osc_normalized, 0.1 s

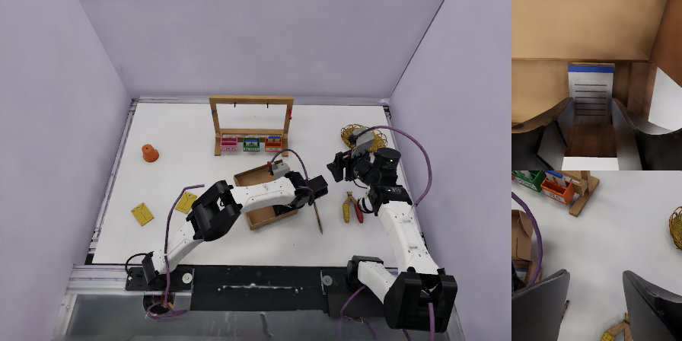R 330 -254 200, 81 40 -43, 44 -90 -1, 56. L 251 -83 29, 45 20 -87, 39 -92 -1, 43. Camera -149 10 974, 50 0 -87, 1 -100 1

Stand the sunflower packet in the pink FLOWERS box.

[0.013, 0.027, 0.029, 0.074, 0.033, 0.066, -0.25, -0.008, -0.005, 0.049, 0.000, 0.000, 0.000, 0.30]
